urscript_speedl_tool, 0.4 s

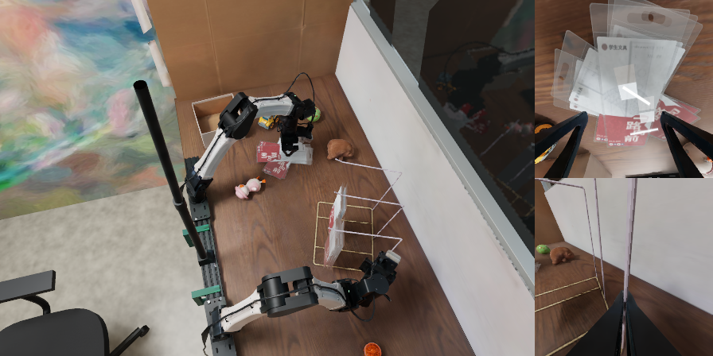R 384 1092 388, 60 16 78, 79 1 -61, 3. L 82 1196 897, -5 100 -3, 8 -3 -100, 91. Camera 1240, 0 85 52, 100 0 0

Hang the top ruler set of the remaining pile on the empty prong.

speedl(in_tool([0.000, 0.000, 0.000, 0.00, 0.00, 0.00]), a=5) # right
rq_move(255) # right
speedl(in_tool([0.004, 0.005, 0.025, 0.00, 0.00, 0.00]), a=5) # left
rq_move(0) # left
